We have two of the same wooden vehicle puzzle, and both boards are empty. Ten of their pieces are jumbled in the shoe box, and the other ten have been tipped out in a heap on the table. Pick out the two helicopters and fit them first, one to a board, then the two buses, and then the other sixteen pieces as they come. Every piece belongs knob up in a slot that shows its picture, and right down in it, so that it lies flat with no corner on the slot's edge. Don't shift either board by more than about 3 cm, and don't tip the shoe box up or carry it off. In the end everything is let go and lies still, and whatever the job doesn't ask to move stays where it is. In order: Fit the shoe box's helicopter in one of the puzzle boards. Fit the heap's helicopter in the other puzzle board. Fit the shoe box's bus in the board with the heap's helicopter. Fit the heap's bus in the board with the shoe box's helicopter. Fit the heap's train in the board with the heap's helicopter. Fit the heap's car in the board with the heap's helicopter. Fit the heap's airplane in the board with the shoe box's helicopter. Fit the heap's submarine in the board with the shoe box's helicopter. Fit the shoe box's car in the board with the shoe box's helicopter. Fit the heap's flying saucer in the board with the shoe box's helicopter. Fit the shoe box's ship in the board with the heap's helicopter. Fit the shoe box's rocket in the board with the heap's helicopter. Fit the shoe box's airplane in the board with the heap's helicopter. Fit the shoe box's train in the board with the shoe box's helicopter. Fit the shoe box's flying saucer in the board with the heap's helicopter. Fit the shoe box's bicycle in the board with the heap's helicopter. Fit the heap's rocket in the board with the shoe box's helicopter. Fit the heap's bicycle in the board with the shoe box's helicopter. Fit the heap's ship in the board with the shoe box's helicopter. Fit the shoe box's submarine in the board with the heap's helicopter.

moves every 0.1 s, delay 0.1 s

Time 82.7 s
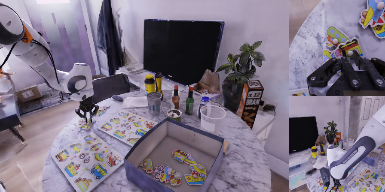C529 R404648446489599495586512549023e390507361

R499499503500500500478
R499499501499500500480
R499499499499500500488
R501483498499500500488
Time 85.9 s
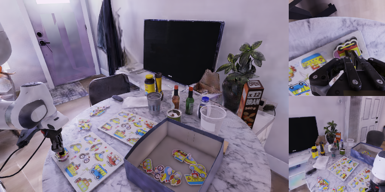C529 R394644382500600500462500592012e392478338

R498498500
R498499499
R498500499
hold
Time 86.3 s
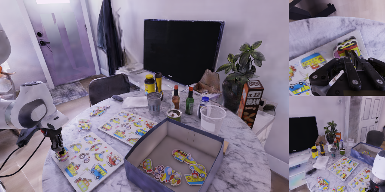C529 R394643382500600500463500593012e392477338

hold
hold
hold
hold
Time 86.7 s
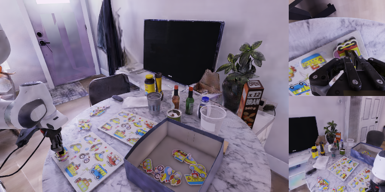C529 R393643382500600500463500593012e392477338

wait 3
R500503499
R500506499500499500490
R500508499
R500511500
R500511501
R500512502
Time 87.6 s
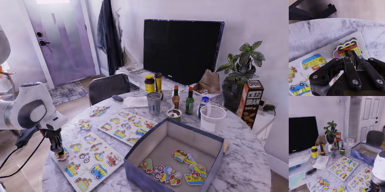C529 R393644381500600499463501593012e392478338

R499511504
R499510505
R499510507
R499510507
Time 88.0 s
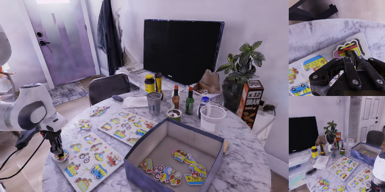C529 R393645380500600498463502593012e392478339

R499510508
R499510508
R499510508
R498510508
